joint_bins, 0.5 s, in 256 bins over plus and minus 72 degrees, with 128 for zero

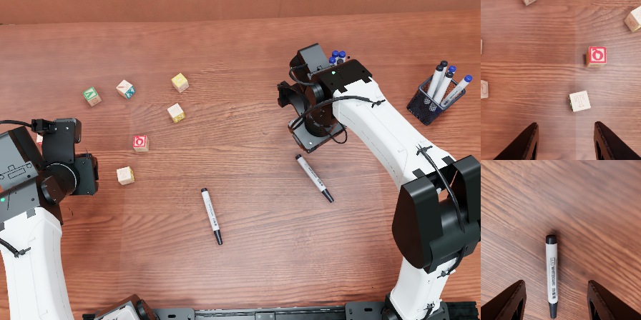R joints 23 113 92 -66 -2 -10, 360 -102 115, 5 5 -100, 52 -85 -2, 41. L joints 25 70 55 -43 14 21, 296 345 185, 57 -1 -82, 0 -100 1, 35. Camera 29 32 896, 35 2 -94, -3 -100 -3

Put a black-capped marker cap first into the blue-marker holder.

130 137 121 133 128 129 105 128 128 128 128 128 128 91
